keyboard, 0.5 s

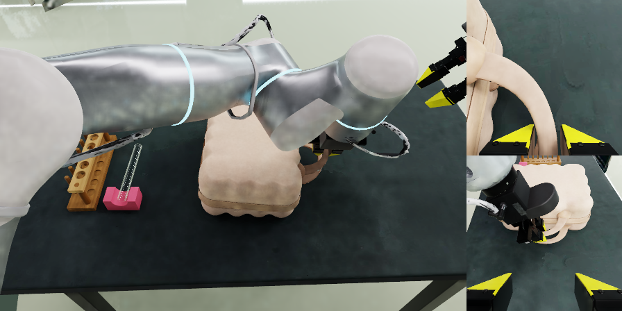R 377 437 530, -65 76 4, 6 0 100, 52. L 201 615 532, 2 91 40, 100 1 -7, 19. Camera 699, -2 76 65, 100 3 0

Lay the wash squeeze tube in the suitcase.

L> d1 r4 z22
